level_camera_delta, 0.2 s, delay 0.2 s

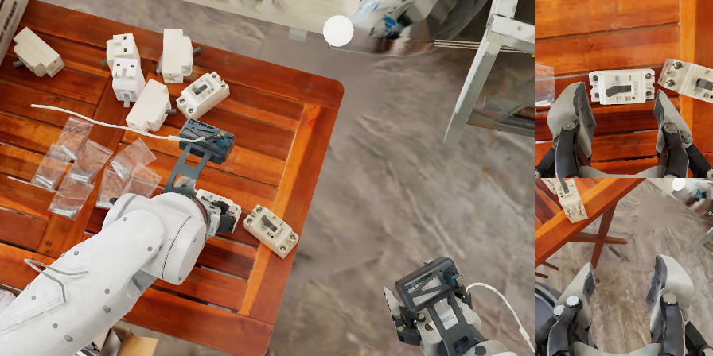R 182 986 211, -40 53 75, 88 0 48, 53. L -82 1039 338, 19 87 45, 93 -1 -37, 62. Camera 1104, 0 94 34, 100 0 0

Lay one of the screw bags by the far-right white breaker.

R500500500500500500501 L498486503501499500501
